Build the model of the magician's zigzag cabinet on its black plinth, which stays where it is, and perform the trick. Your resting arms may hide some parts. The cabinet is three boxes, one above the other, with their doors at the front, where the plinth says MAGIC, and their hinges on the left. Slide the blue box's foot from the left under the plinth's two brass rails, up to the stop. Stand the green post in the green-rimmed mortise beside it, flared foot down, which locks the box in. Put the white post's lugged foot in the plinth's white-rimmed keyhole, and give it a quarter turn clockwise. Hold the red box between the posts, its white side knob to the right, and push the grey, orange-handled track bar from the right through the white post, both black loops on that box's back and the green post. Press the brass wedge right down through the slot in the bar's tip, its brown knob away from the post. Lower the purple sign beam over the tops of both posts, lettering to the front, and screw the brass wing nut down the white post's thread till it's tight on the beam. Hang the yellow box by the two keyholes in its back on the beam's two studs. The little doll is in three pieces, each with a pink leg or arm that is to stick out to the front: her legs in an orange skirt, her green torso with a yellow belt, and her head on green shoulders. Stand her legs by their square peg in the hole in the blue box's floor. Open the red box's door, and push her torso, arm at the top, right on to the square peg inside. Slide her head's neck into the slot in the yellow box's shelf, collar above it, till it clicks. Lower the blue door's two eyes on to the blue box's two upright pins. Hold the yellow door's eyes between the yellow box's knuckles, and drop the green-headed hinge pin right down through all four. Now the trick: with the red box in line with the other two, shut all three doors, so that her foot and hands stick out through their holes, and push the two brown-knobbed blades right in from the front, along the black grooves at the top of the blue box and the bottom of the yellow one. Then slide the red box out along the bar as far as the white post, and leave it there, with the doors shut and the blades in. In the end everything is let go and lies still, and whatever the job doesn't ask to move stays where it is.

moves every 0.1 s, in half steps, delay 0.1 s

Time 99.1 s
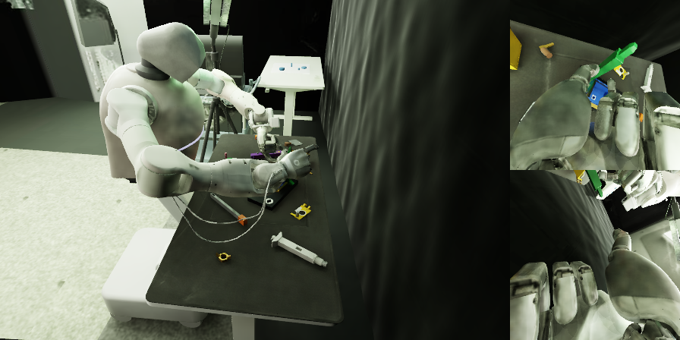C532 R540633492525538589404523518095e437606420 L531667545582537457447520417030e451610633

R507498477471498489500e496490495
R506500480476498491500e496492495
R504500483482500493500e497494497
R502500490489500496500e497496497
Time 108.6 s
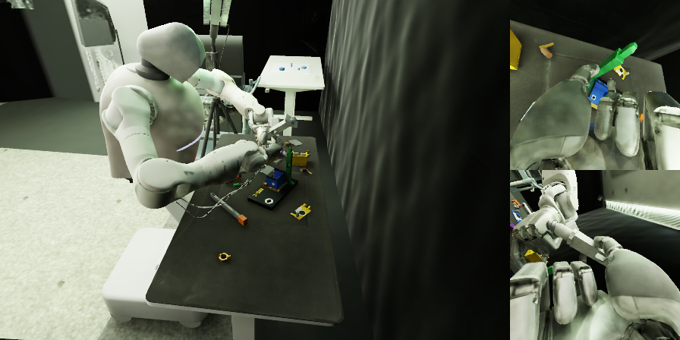C532 R513625525494473596444422474026e433619423 L531667545582537457447520417030e451610633

R475488528539490529490e499528518
R477486523543490529490e497530519
R480484520549492531490e495532519
R484484514553494536490e493534523
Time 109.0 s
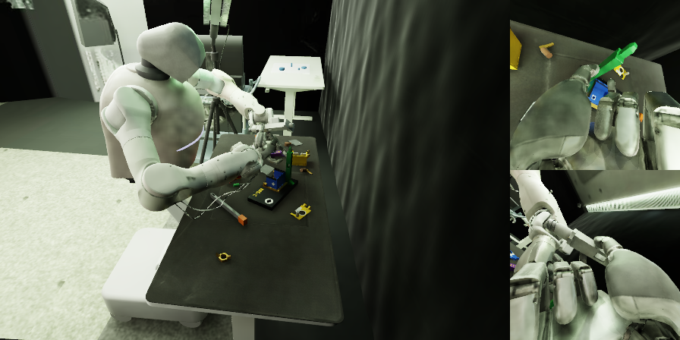C532 R508622529497443582464424446026e432624426 L531667545582537457447520417030e451610633

R491486504555496537490e491536524
R502488495558500538490e487538525
R509494485560504542490e485538526
R514506477560506542490e483538525
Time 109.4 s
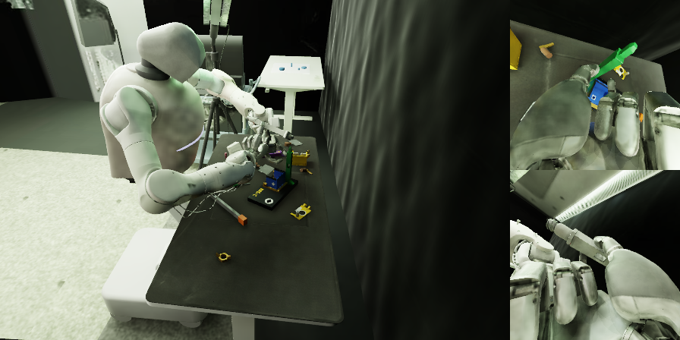C532 R508619528517416551484447417026e430632432 L531667545582537457447520417030e451610633

R519518470558510542490e480538529
R524530465556512543490e477536527
R524544461554516544490e477534527
R523558457552518543490e477532527
